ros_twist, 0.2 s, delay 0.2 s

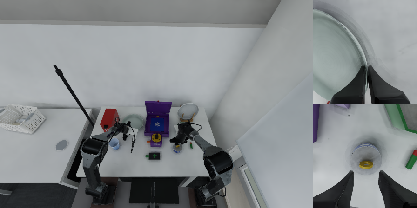R 282 -175 93, 0 0 -100, 24 -97 0, 36. L 404 202 23, 37 -6 -93, -91 16 -38, 3. Camera -96 -5 934, 66 -1 -75, 1 -100 2

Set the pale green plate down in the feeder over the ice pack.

right_twist: {linear: {x: 0.000, y: 0.000, z: 0.000}, angular: {x: 0.00, y: 0.00, z: 0.00}}
right_gripper: {position: 0.037}
left_twist: {linear: {x: 0.006, y: 0.001, z: 0.010}, angular: {x: 0.00, y: -0.01, z: -0.01}}
left_gripper: {position: 0.000}
